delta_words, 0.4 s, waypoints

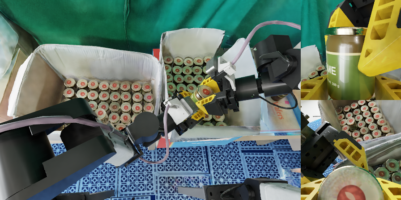R 153 395 216, -80 60 10, 25 17 95, 47. L 143 428 211, 83 -5 55, 55 6 -83, 48. Camera 888, 3 89 46, 100 -3 0

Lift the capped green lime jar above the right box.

R right 1 down 1 away 2 tipaway 0 open 15 L left 1 tipaway 0 close 45
